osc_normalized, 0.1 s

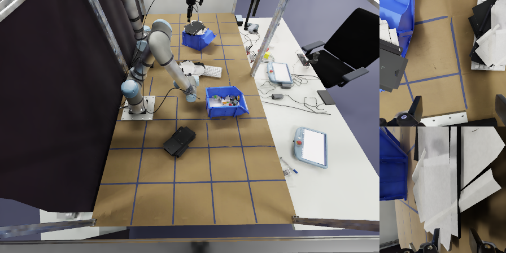R 356 -14 45, 7 88 -47, -4 -47 -88, 38. L 431 261 369, -9 3 -100, -17 -99 -2, 87. Camera 421 -1131 1018, 0 49 -87, 100 -1 -1

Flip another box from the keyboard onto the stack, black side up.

[0.002, 0.009, -0.006, 0.000, 0.000, 0.000, 0.12, 0.000, 0.000, 0.000, 0.000, 0.000, 0.000, -0.99]
